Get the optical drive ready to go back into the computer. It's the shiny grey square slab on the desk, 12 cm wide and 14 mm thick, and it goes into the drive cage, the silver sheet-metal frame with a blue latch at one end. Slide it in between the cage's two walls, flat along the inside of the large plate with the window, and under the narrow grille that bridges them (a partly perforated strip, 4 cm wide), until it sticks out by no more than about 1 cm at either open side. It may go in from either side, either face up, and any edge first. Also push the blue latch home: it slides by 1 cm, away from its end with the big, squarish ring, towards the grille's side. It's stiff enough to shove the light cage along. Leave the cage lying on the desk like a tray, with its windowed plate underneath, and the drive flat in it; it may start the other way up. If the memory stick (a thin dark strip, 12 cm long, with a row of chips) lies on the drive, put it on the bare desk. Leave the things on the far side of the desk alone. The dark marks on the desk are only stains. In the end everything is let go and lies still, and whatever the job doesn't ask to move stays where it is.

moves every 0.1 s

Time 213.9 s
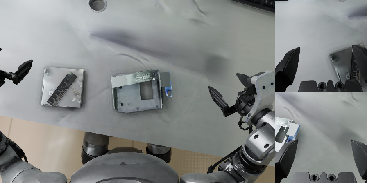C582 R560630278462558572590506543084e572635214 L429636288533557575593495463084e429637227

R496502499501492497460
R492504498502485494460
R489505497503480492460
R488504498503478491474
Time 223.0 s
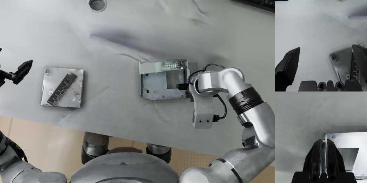C582 R558670260504600493400503496008e574610240 L429636288533557575593495463084e429637227

R499497504
R499497504
R499497504
R499497503
R499498502
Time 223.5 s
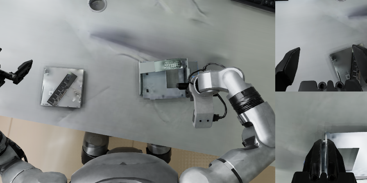C582 R558670260503600494400503496008e574610241 L429636288533557575593495463084e429637227

hold
hold
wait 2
R497499504500492500492
R494499509500484500492
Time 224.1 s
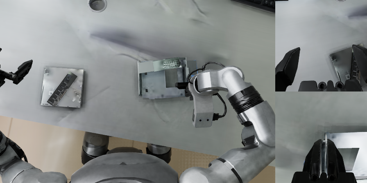C582 R557669262503600495400502491008e573610242 L429636288533557575593495463084e429637227

R493500511500478500492
R495500511500478499492
R496500511500477498492
R495499512500477498492
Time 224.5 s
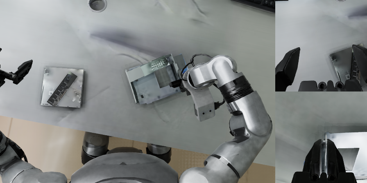C582 R555669268503600496407501463008e568612247 L429636288533557575593495463084e429637227

R495499512500478498492
R496499512501478498492
R495501512501477497492
R493503510500476496492
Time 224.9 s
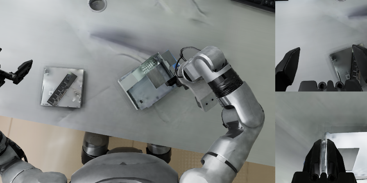C582 R553668274502600497420500440008e563610252 L429636288533557575593495463084e429637227

R491503511500477496492
R490504511501477497492
R488505510500477498492e483478511
R487505509500476498492
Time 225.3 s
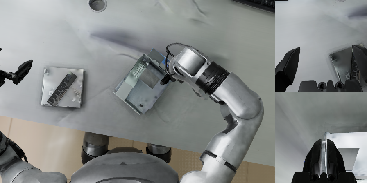C582 R548668281503600500441502420008e558604256 L429636288533557575593495463084e429637227

R486507508499477498492
R487508508499478497492
R488506511500478497492
R489505512501478497495
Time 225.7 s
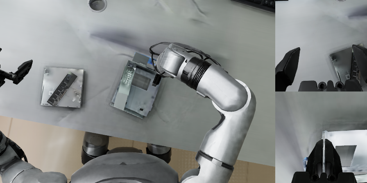C582 R540669287503600500466501406002e550598259 L429636288533557575593495463084e429637227

R492510510500482498500
R496515509501486498500
R501511507501493498500
R505505506502497497498
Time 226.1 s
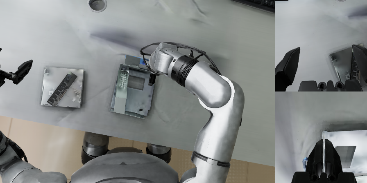C582 R536673290501600500480500402003e545598261 L429636288533557575593495463084e429637227

R507502503501499496498
R507502503501499496498
R507502503501499496525
R507502503501500497525
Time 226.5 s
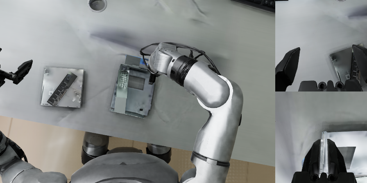C582 R536673290503600500481500402017e544598261 L429636288533557575593495463084e429637227

R506501503501500497516
R504500502
R503500501
hold
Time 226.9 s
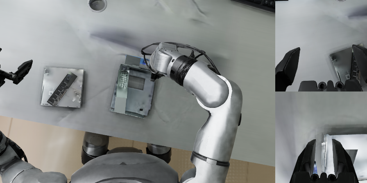C582 R537673291505600500481501402026e544598261 L429636288533557575593495463084e429637227

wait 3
R500487501
R500475501
R500468498
R499468496e496469492
